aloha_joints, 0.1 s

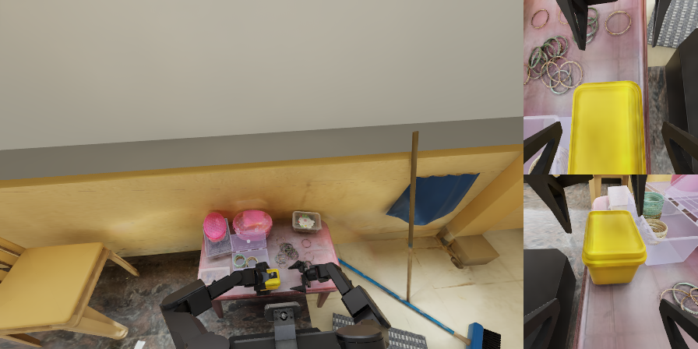R joints -20 28 29 -69 3 68 -16, 371 -107 68, 6 92 -39, 100 -6 1, 99. L joints 41 -31 -76 94 28 -24 -37, 366 11 100, 20 -58 -79, -97 -3 -23, 100. Camera -49 53 1280, 70 -4 -71, -7 -100 -2
[0.716, -0.543, -1.325, 1.640, 0.495, -0.418, -0.638, 1.00, -0.352, 0.487, 0.513, -1.196, 0.047, 1.186, -0.278, 0.99]

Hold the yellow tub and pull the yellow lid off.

[0.715, -0.529, -1.334, 1.596, 0.481, -0.428, -0.606, 1.00, -0.441, 0.412, 0.616, -1.066, 0.166, 1.169, -0.394, 1.00]
